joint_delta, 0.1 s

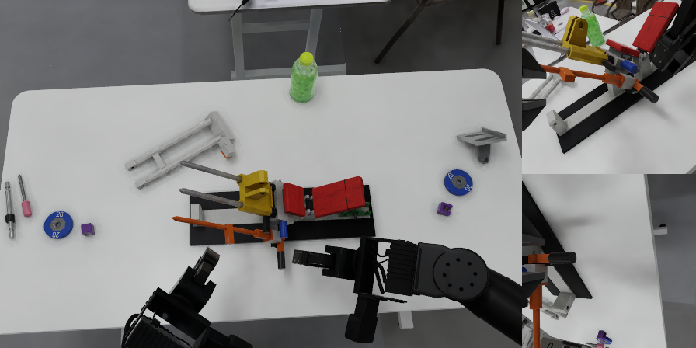R joints -25 -54 55 -109 60 -26 26, 366 -73 111, 29 66 -69, 1 72 70, 26. L joints -56 59 -114 -145 -70 63 -50, 351 108 202, 70 -27 -66, -45 56 -70, 21. Camera 154 25 1107, 37 -2 -93, -6 -100 0

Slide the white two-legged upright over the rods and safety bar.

R499500499498497498502499 L514549616450720539543505
